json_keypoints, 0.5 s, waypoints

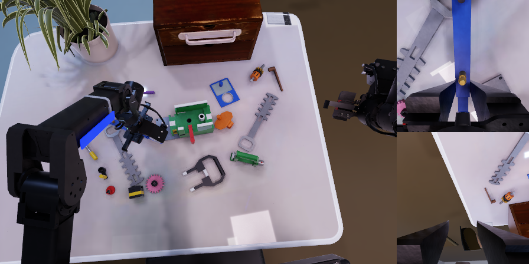R 358 -423 279, 46 -23 -86, 39 92 -4, 41. L 457 130 48, -3 0 -100, 85 -52 -3, 22. Camera 206 -40 759, 30 -3 -95, -16 -99 -2
{"right": {"points": [303.6, -395.1, 381.7, 346.4, -450.7, 279.7, 370.5, -394.5, 277.5]}, "left": {"points": [461.2, 130.7, 168.2, 475.2, 119.4, 47.7, 439.2, 141.3, 48.8]}}

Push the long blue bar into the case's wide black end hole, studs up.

{"right": {"points": [303.4, -395.3, 381.7, 346.4, -450.3, 279.6, 370.1, -394.9, 277.5]}, "left": {"points": [477.2, 117.3, 164.8, 491.3, 117.8, 44.8, 462.1, 117.6, 44.9]}}
